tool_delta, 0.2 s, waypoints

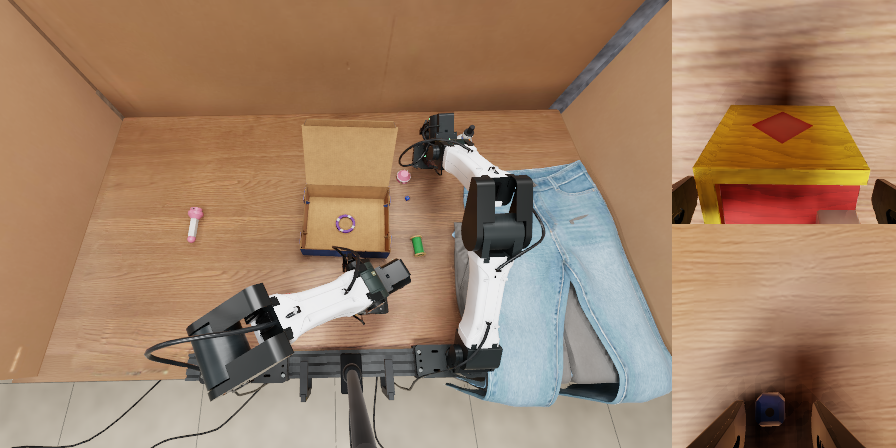R 261 810 533, 2 86 50, 100 0 -5, 29. L 45 786 95, 0 100 0, 100 0 6, 80. Camera 826, -1 93 36, 100 1 0

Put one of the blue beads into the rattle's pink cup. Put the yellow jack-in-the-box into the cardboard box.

R502500498501500499499 L500499502499500499501
